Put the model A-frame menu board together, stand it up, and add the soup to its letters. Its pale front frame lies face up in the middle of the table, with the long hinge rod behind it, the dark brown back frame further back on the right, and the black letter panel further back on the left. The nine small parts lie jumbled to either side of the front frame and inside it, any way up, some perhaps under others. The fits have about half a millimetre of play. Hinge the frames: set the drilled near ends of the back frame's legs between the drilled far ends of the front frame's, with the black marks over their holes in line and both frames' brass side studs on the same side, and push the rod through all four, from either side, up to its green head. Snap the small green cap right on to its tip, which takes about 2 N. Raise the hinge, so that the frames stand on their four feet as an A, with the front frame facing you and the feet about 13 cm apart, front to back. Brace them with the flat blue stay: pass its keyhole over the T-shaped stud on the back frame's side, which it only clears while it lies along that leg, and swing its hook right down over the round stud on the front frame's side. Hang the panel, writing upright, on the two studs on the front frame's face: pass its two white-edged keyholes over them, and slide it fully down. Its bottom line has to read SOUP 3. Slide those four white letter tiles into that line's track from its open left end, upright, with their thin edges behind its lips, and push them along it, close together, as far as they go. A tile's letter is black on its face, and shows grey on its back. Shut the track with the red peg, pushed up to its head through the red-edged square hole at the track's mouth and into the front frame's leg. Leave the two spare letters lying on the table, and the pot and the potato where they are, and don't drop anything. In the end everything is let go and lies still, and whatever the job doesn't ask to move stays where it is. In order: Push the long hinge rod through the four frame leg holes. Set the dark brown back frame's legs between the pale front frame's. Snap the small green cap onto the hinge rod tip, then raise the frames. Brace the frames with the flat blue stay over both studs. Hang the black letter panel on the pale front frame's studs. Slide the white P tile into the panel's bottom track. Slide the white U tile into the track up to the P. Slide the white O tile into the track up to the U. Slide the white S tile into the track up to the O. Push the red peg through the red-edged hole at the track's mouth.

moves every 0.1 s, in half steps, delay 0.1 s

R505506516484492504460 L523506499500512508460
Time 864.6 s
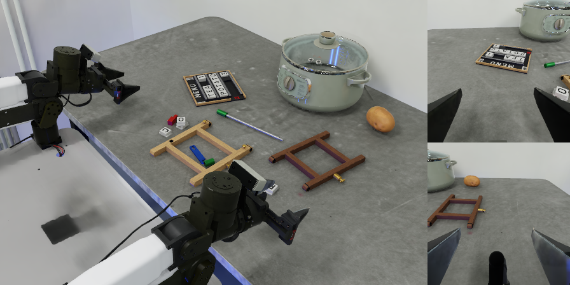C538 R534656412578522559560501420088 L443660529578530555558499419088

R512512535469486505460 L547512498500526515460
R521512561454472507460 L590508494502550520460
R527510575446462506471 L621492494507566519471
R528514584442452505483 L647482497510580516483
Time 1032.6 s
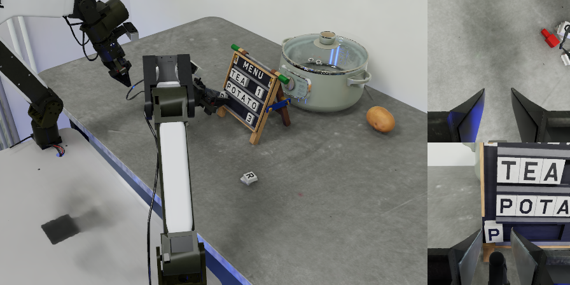C538 R505669520579534550553501415032 L439663529530594514543500410031

R497502501500498500494
R496502501
hold
hold
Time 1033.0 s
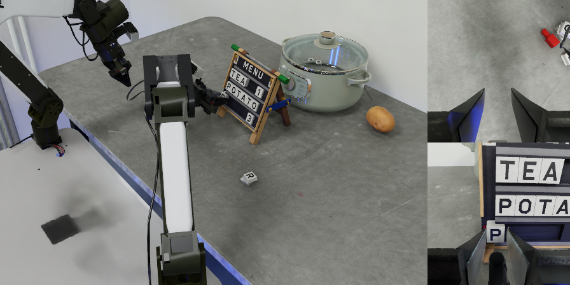C538 R505669520579534550553501415024 L439663529530594514543500410031

R502502492
R509502486
R507500490
R509498492
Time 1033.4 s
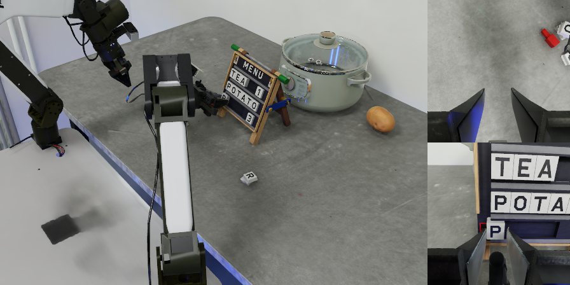C538 R506669519579534550553500415024 L439663529530594514543500410031

R509500490
R510500488
R508500494
R506500495499498502500
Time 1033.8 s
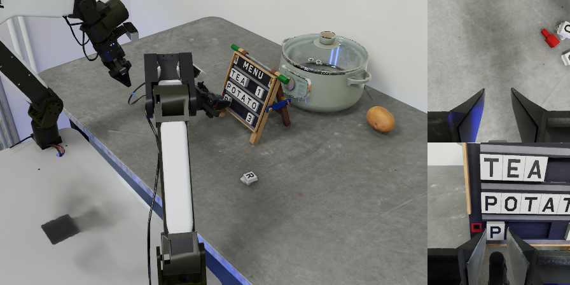C538 R507669517579534550553500415024 L439663529530594514543500410031

R506500494
R506500495
R504500499
hold
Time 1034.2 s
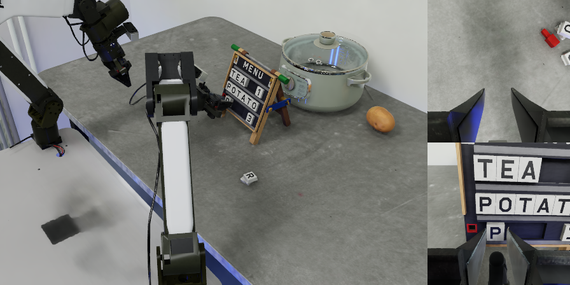C538 R508669515579534550554500416024 L439663529530594514543500410031

hold
hold
hold
hold
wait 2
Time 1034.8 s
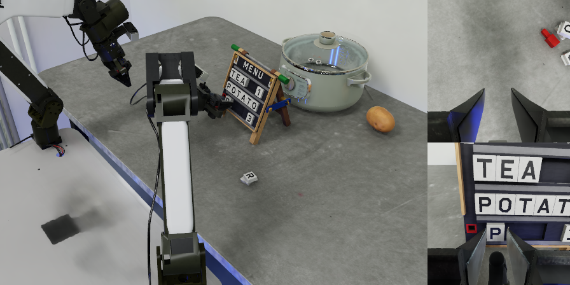C538 R508669516579535551554501416024 L439663529530594514543500410031

R483492486
R465484472
R467486458495500509509
R484494451490502518509
R512510426479504535505
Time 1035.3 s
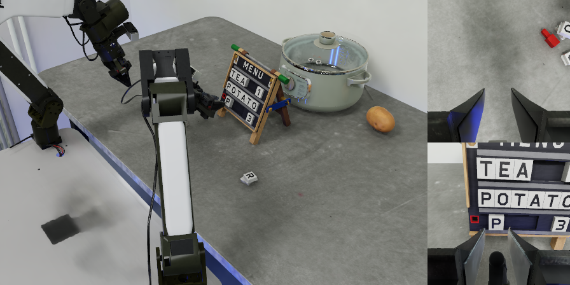C538 R503666511577538551555501417030 L439663529530594514543500410031

R528520404471504547500
R537526375462506563500
R537528359455506572500
R537530348452506575500
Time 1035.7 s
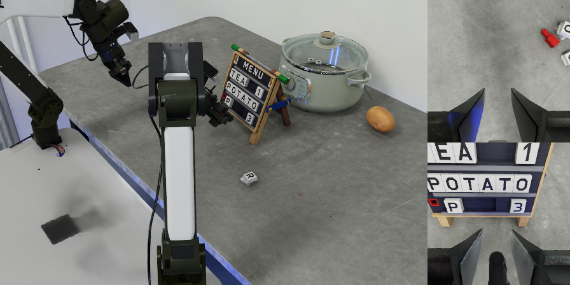C538 R509667493561569540553503415032 L439663529530594514543500410031

R533530345449504576500
R529528352452504575500
R523522357453502571500
R514514395465500552500
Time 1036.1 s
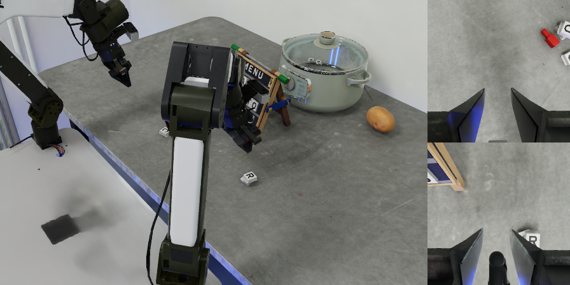C538 R517671465522597513546502411032 L439663529530594514543500410031

R504506432477498535500
R497502468488496517500
R498502480491498510500
R497500491494498505500
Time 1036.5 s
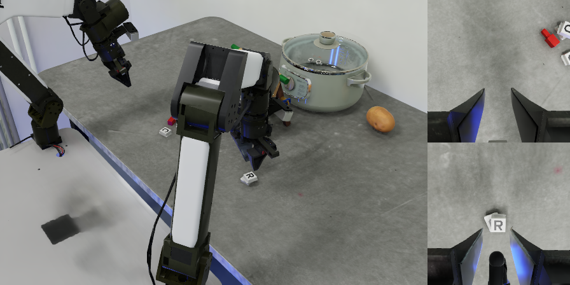C538 R519672454502600501545500411032 L439663529530594514543500410031

R498500493
R497500495
R499500496
R497500495
R499500497
R499514497
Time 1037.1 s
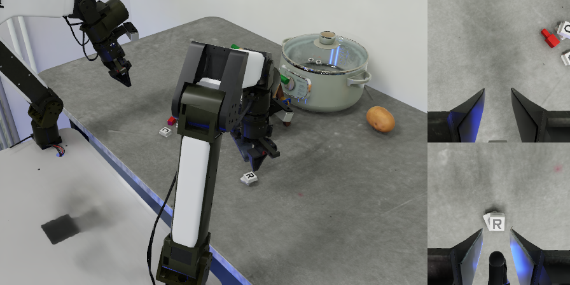C538 R519672454500600500546500411032 L439663529530594514543500410031

R499524497
R499526497500498500500
R500522500
R501518503
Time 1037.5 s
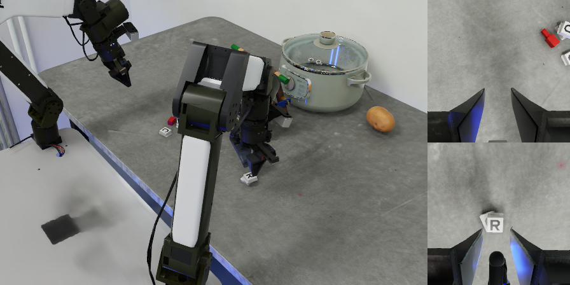C538 R518676453500600499546499411032 L439663529530594514543500410031

R499518502
R499518502
R500518500
R500516500
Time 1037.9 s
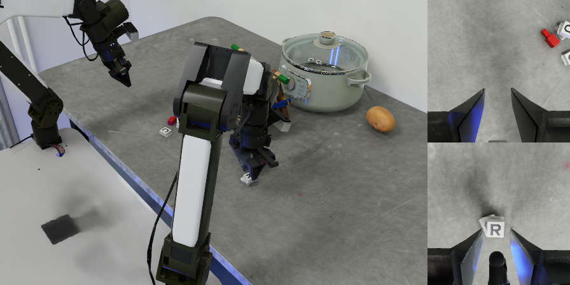C538 R518679453500600499547499412032 L439663529530594514543500410031

R502512501
R502508501
R500504500500500500477
R500504500500500500476
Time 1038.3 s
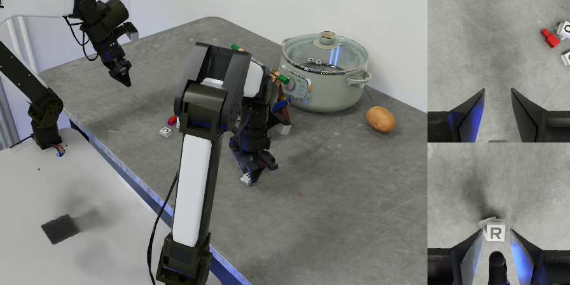C538 R518680453500600499547499412027 L439663529530594514543500410031

R500502500500500500486
R500504500500500500489
R500502500500500500489
R500502500500500500489
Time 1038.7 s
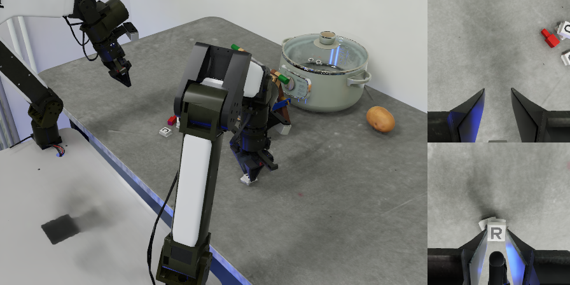C538 R518680453500600499547499412021 L439663529530594514543500410031

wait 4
R500480500
R500458500
R507452490
R513458479
R526484458
R532500449
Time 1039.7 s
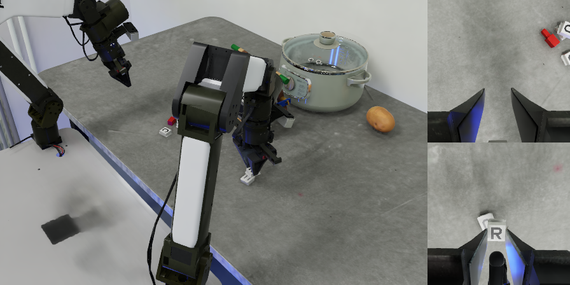C538 R519675452500600500547500412021 L439663529530594514543500410031

R528504458
R523506472
R519508479
R517508478
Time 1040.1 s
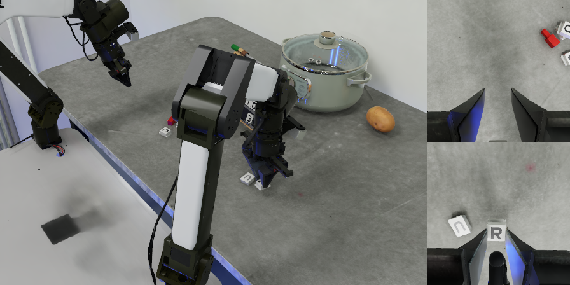C538 R524677444499600499546499411021 L439663529530594514543500410031

R512508487
R506508495
R502508501
R502510501
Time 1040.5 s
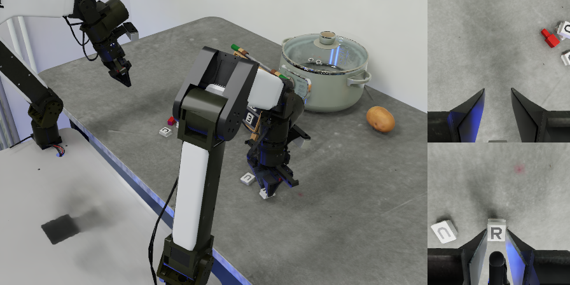C538 R527680440500600499547499411021 L439663529530594514543500410031

R502506501
R502506501
R502506501
R500504500
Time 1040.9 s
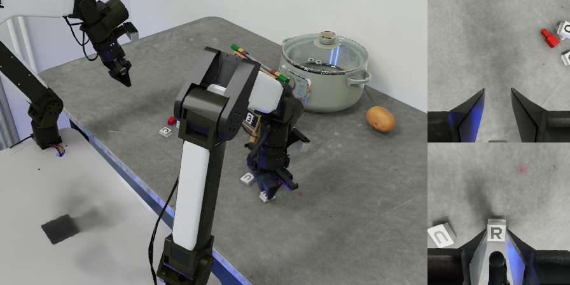C538 R527683440500600499547499412021 L439663529530594514543500410031

R499500502
hold
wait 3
R499500502502500501514
R499500502502500501511
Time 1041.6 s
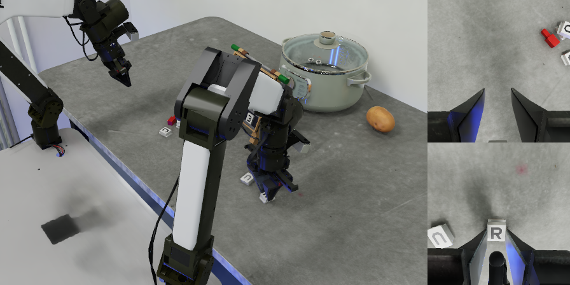C538 R527683440500600499547499412021 L439663529530594514543500410031

R499498502502500501507
R501496498
R501496498
hold
R498476499
R498458499
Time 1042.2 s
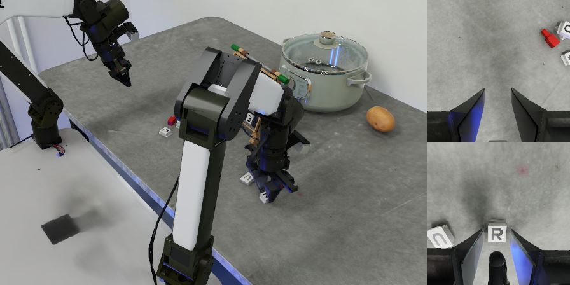C538 R527683440500600500547500412031 L439663529530594514543500410031

R499454504500506500510
R495464503498512499510
R488478511497536501506
R483484520500558500500
